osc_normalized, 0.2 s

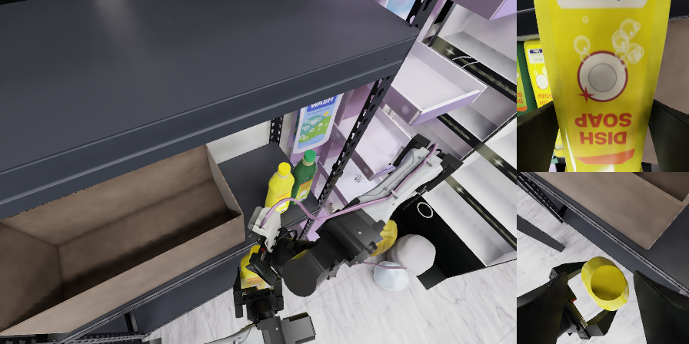R 50 -85 222, 64 59 -50, 63 -77 -12, 64. L 45 -76 72, 79 -19 -58, 29 95 8, 79. Camera -86 -22 800, 48 -26 -84, -47 -88 0

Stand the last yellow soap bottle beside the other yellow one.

[-0.002, -0.003, -0.004, 0.000, 0.000, 0.000, -0.48, 0.000, 0.000, 0.000, -0.005, 0.002, 0.000, 0.12]
